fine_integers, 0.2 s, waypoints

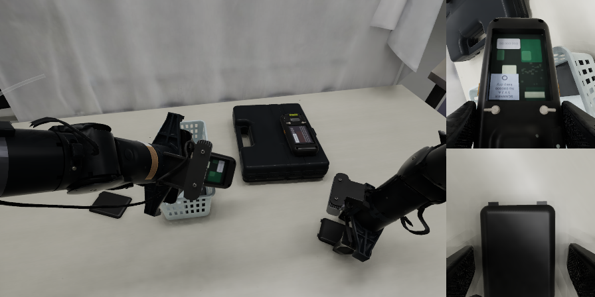R 242 -311 13, 14 21 -97, 86 -51 2, 74. L 321 4 163, 60 -37 -71, -65 30 -70, 69. Camera -13 -37 516, 72 -6 -69, -9 -100 0
24167,-31075,1337,-26111,-14905,-3515,7423,32094,370,16252,-13778,22345,-9713,6909

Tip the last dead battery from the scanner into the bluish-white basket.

24168,-31075,1338,-26110,-14906,-3515,7362,29928,-2208,14782,-14961,22895,-11554,5660
